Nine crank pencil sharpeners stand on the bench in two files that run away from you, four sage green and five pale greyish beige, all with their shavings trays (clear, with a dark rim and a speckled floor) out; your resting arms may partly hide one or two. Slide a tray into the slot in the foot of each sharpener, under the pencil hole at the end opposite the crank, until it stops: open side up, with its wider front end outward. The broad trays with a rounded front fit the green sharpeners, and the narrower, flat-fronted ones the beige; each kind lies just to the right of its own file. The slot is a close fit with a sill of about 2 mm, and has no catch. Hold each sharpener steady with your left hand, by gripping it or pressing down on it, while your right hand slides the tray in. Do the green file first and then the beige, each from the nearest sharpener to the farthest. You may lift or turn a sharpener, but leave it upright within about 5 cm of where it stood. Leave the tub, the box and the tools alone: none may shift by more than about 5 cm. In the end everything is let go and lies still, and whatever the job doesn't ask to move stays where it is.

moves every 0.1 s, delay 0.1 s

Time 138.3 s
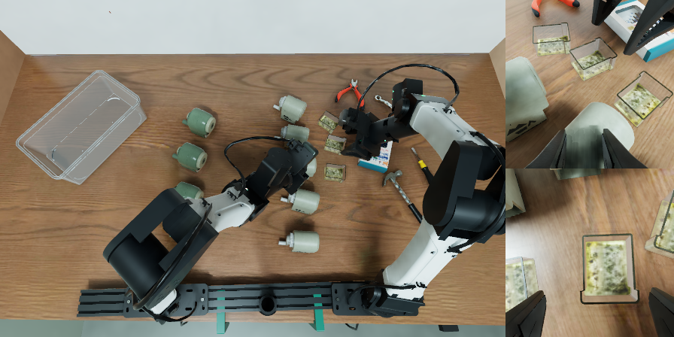C570 R563686333448584515532503595069 L533678318564552556566500425025

R500477476511490501500 L482548481489500511500
R499478468514488500500 L482548480488500511500
R497490460512488500500 L482548481488500511500
R495501457509489500500 L482548481488500511500
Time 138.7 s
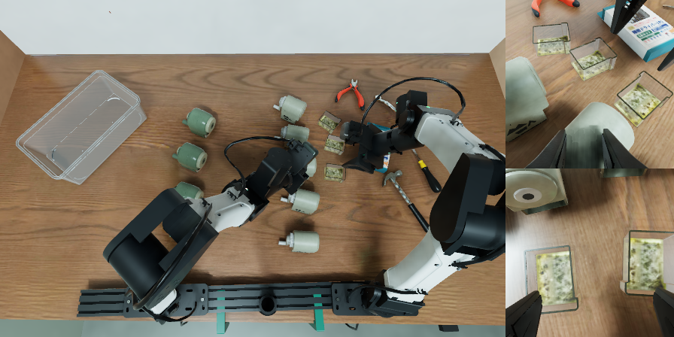C570 R562684322444582513523501597073 L533678318564552556566500425025

R498507473505493500500 L482548481488500511500
R502509492503497500500 L482547481489500511500
R504503506503500500500 L482548481488500511500
R504502506500501501500 L482548481488500511500
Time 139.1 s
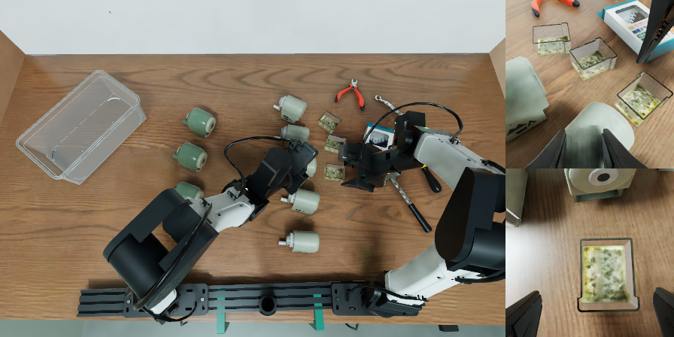C570 R560687312443581510516499599073 L533678318564552556566500425025

R503501505 L482547481489500511500
R504499508500500501500 L482548481489500511500
R504496509 L482548481488500511500
R504495511 L482548481488500511500
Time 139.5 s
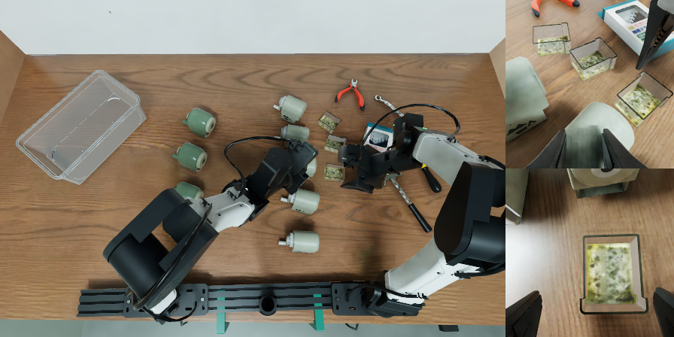C570 R560690311441581507516504599073 L533678318564552556566500425025

R504494511503501500500 L482548481488500511500
R504493511503501500500 L482548481488500511500
R503495509 L482548481488500511500
R502497505 L482547481489500511500
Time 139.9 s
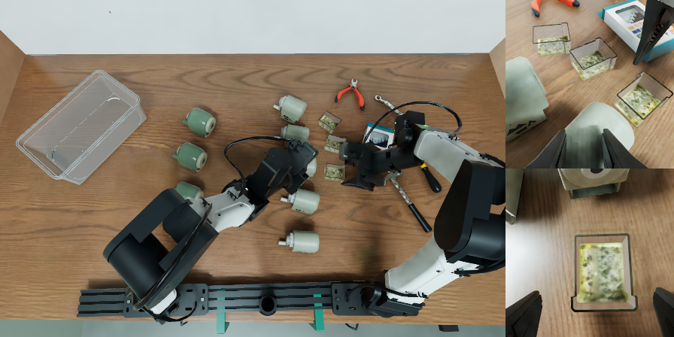C570 R561688314441580509517501599073 L533678318564552556566500425025

L482547481489500511500
L482548481488500511500
L482548481488500511500
L482548481488500511500
R501508495499500499500 L482547481489500511500
R501516490498500498500 L482547481489500511500
R501522489497501498500 L482548481488500511500
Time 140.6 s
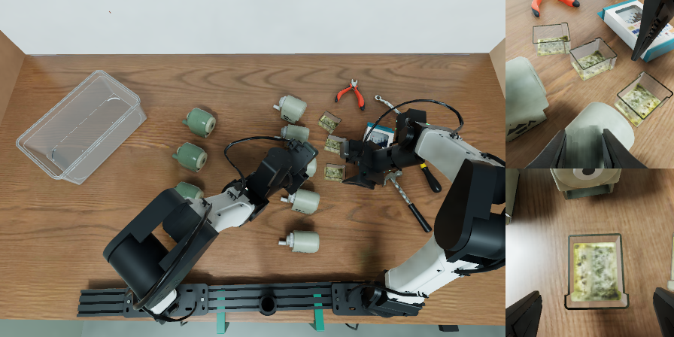C570 R561688314441580509517501599073 L533678318564552556566500425025

R500526488495502498500 L482548480488500511500
R500523489496501498500 L482548481488500511500
R501520489496501498500 L482548481489500511500
R500513491497501499483 L482547481489500511500
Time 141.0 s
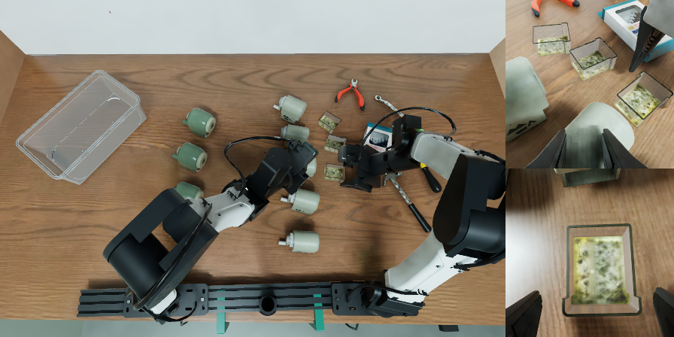C570 R561694313441580509517501599073 L533678318564552556566500425025

R500509492497501499483 L482548481488500511500
R500505495498501499472 L482548481488500511500
R500502498499500499480 L482548481488500511500
R501501500499501499491 L482548481488500511500
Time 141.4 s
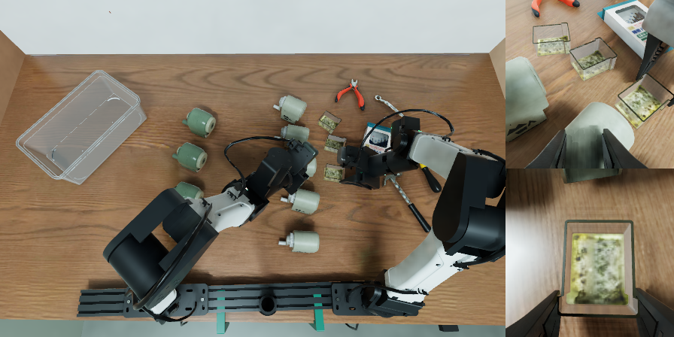C570 R561695313441580509517502599047 L533678318564552556566500425025

R502500502500501499491 L482547481489500511500
R502491506502503499491 L482548481488500511500
R503482508503505499490 L482548481488500511500
R501480508501508498490 L482548481489500511500
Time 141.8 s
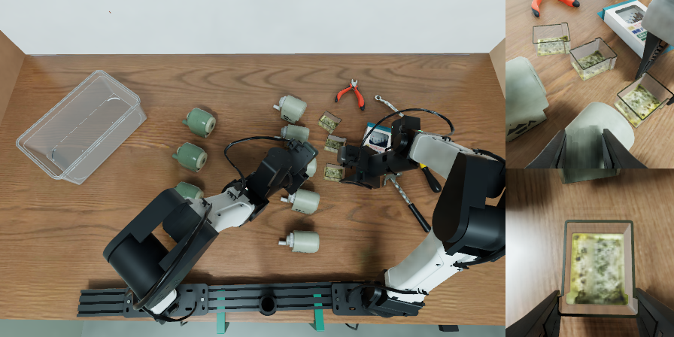C570 R561695313441580509517501598047 L533678318564552556566500425025

R499477508500510497490 L482547481489500511500
R496495502496511497490 L482548481488500511500
R493516494492511498490 L482548481488500511500
R491520491493507498490 L482548481488500511500
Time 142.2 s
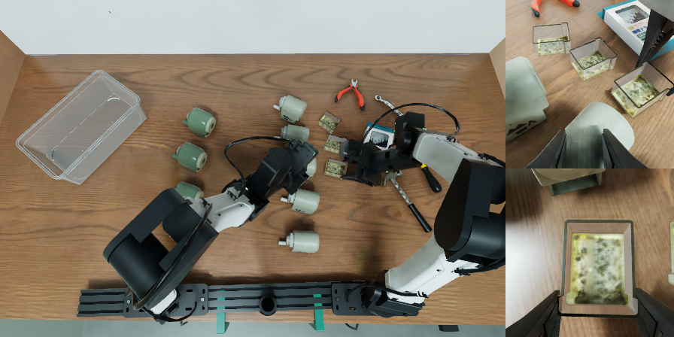C570 R561691316443581514526502597047 L533678318564552556566500425025

R490518486494503498490 L482548481488500511500
R493506491498502497490 L482548481489500511500
R496496496501501496490 L482548481488500511500
R498495496501501496490 L482548480488500511500
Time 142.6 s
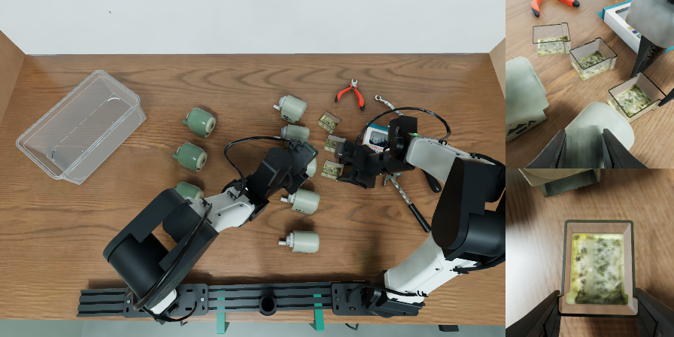C570 R559694315443581514529504595047 L533678318564552556566500425025

R498496496501501496490 L482547481489500511500
R498497495501501497490 L482548481488500511500
R497498495 L482548481488500511500
R498498495 L482548481488500511500
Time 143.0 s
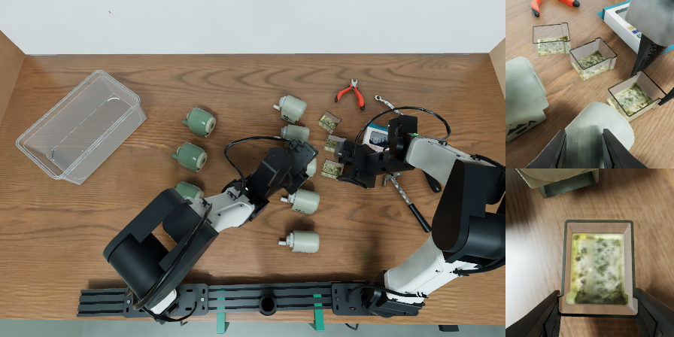C570 R560694315444582515530503595047 L533678318564552556566500425025

R498498496 L482547481488500511500
R498498497 L482548481489500511500
R499499498 L482548481489500511500
L482548480488500511500
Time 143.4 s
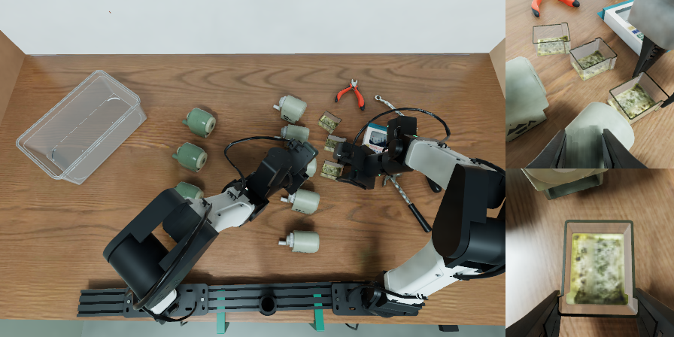C570 R559693314446583515530502595047 L533678318564552556566500425025

L482548480488500511500
L482548481488500511500
L482548481489500511500
L482548481489500511500
R497501500500499501490 L482548481488500511500
R495503499499499501490 L482548481488500511500
R493505499498498502490 L482548481488500511500
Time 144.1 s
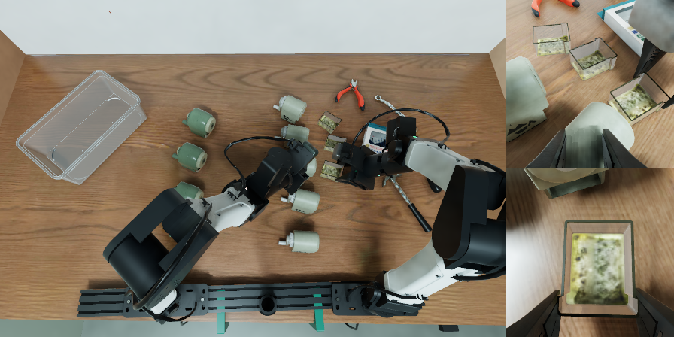C570 R559693314446583515530502595047 L533678318564552556566500425025

R492507498497498502490 L482548481488500511500
R492508498497499503490 L482548481489500511500
R491510497496499503490 L482548481488500511500
R491512497496499504490 L482548481488500511500
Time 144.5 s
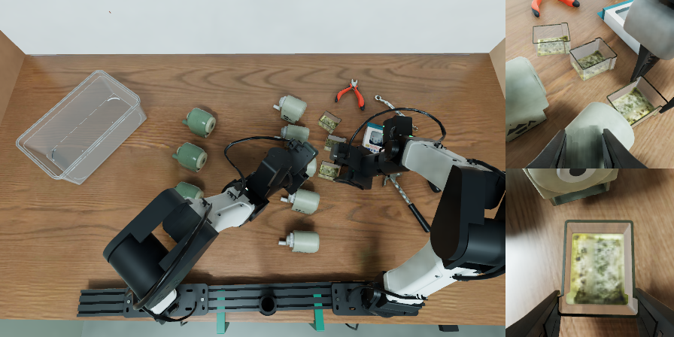C570 R557693314446583515528502596047 L533678318564552556566500425025

R490513496495499504490 L482548481488500511500
R490513495495499505490 L482548481488500511500
R490509496496499503490 L482548481488500511500
R491506497497499502490 L482547481489500511500
